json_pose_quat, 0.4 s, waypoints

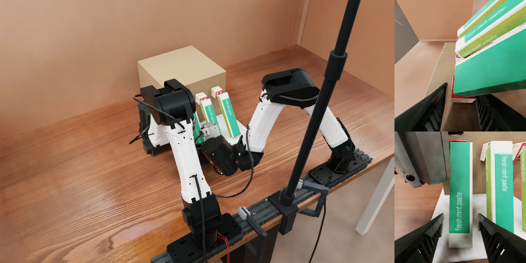R 315 72 49, 97 -5 -23, -6 -100 0, 60. L 421 75 137, 40 -92 -1, 2 2 -100, 39. Camera -428 527 844, 65 -39 -65, -52 -86 -1
{"right": {"position": [0.315, 0.072, 0.049], "rotation": [0.018, 0.784, -0.022, 0.621], "gripper": 0.060}, "left": {"position": [0.421, 0.075, 0.137], "rotation": [0.150, -0.137, 0.696, -0.688], "gripper": 0.039}}

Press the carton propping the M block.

{"right": {"position": [0.315, 0.071, 0.049], "rotation": [0.016, 0.783, -0.018, 0.622]}, "left": {"position": [0.421, 0.075, 0.135], "rotation": [0.142, -0.143, 0.696, -0.690], "gripper": 0.033}}
